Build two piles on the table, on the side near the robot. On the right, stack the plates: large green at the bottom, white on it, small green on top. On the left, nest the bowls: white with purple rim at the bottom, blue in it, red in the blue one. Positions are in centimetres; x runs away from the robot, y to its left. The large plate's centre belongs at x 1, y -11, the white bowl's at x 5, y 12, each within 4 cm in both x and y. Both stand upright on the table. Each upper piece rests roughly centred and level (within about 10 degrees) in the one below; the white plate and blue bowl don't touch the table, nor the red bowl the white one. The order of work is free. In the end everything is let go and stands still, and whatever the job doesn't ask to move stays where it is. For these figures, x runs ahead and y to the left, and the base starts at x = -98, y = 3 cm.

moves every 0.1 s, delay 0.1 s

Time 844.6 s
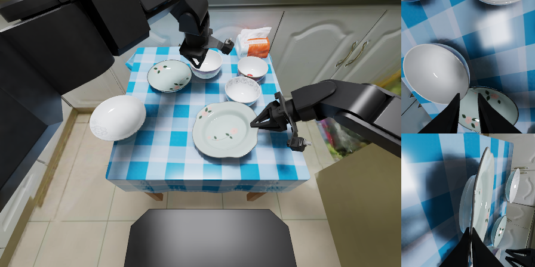C561 R537604313423564501436424509003e629558261 L499600370506598517465518408023e448531312

R529480504505491501498
R539479505505492501498
R529482509505496500498
R527485508505495500498
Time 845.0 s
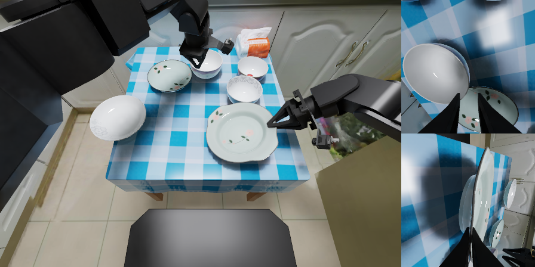C561 R549603312424564493435424503003e634552258 L499600370506598517465518408023e448531312

R529483504506491502498
R534484504506491502498
R529488508505496500498
R515499510504500500498
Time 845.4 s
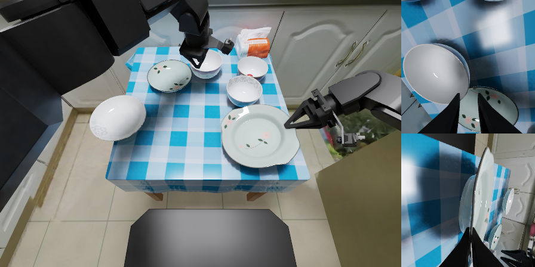C561 R560603311424563485437423495003e636549255 L499600370506598517465518408023e448531312

R503503506505498501498
R501508502503498501498
R498509500502498502498
R496506499501498502498
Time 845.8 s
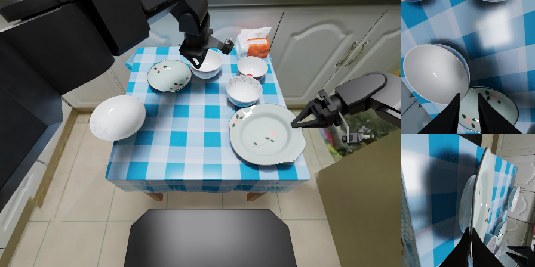C561 R562605313424563487437423491003e636549255 L499600370506598517465518408023e448531312

R497506498
R497507498
R497509497
R496510497
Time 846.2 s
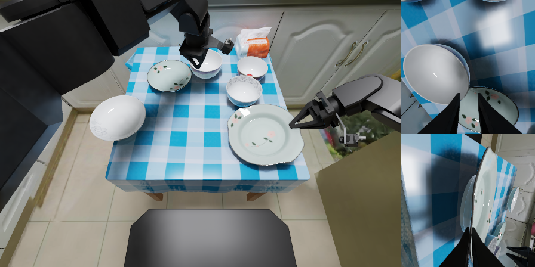C561 R562607313423563487438422490003e636550255 L499600370506598517465518408023e448531312

R497512496
R498514496
R499512495
R498510494
